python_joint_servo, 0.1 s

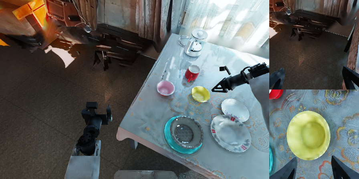R joints -17 -37 5 73 18 -50 89, 587 -396 98, 8 56 -82, 57 -70 -42, 52. L joints -31 4 3 -125 5 26 0, 446 253 144, 93 1 -37, 1 -100 0, 89. Torso joints -272. Base. Head 0 57. Camera 154 58 763, 54 3 -84, 1 -100 -2
right.servo_j([-0.296, -0.648, 0.089, 1.281, 0.310, -0.878, 1.548])
right.gripper.move(0.052)
left.servo_j([-0.540, 0.070, 0.055, -2.177, 0.083, 0.447, -0.003])
left.gripper.move(0.089)
torso.move(-0.272)
base.move(0.000, 0.000, 0.000)
head.move(0.000, 0.998)

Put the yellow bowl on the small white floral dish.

right.servo_j([-0.395, -0.639, 0.157, 1.109, 0.256, -0.861, 1.525])
left.gripper.move(0.090)
head.move(0.000, 0.999)
